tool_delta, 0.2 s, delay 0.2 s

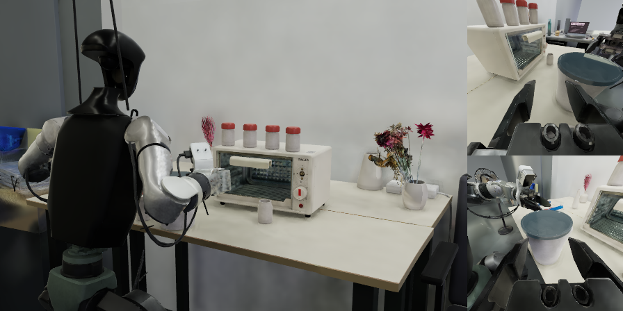R -116 276 1130, -47 20 86, 88 2 48, 59. L -202 280 1277, 97 21 -14, -14 -1 -99, 43. Camera 412, 0 18 98, 100 0 0

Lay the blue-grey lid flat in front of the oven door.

R501499511500499499501 L500508507500500500499
